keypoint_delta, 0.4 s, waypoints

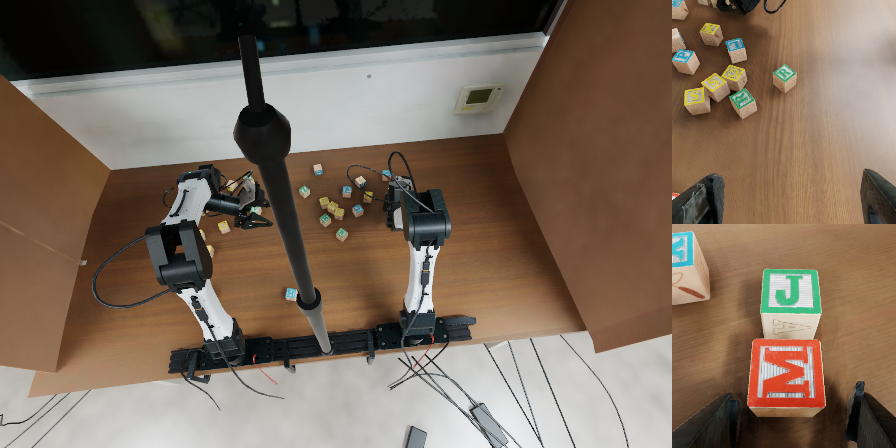R 213 992 693, 21 59 78, 97 -1 -26, 49. L -223 814 514, 82 56 9, 11 -1 -99, 60. Camera 1009, -2 86 51, 100 3 0

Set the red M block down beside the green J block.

R494441473494497503503497502 L501500499500500497498501505
